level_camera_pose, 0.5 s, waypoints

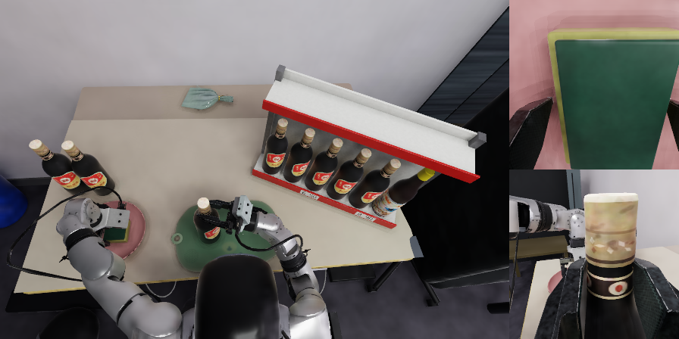R -71 644 248, -97 -17 16, 16 1 99, 28. L -358 833 248, 7 100 1, 7 1 -100, 78. Camera 855, 7 87 49, 100 -8 0
R482661312403483516516501599028 L411708312507600501507501400078

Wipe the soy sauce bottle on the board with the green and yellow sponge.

R482661312403483516517501599000 L415697312488599499507500400082
